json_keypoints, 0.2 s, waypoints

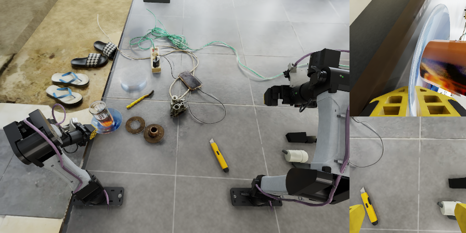R 272 -367 311, 45 0 -89, -1 -100 -1, 94. L 298 397 21, 63 -54 -56, 43 -36 83, 5. Camera -146 23 861, 53 -1 -85, 0 -100 2
{"right": {"points": [217.9, -367.2, 417.6, 272.8, -309.8, 311.1, 271.4, -424.2, 310.1]}, "left": {"points": [222.6, 461.4, 88.4, 303.2, 392.1, 31.3, 292.4, 401.2, 10.6]}}

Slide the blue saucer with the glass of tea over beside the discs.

{"right": {"points": [217.9, -367.2, 417.7, 272.9, -309.7, 311.2, 271.4, -424.1, 310.2]}, "left": {"points": [203.9, 457.3, 89.7, 282.0, 388.3, 29.3, 273.2, 395.6, 12.9]}}
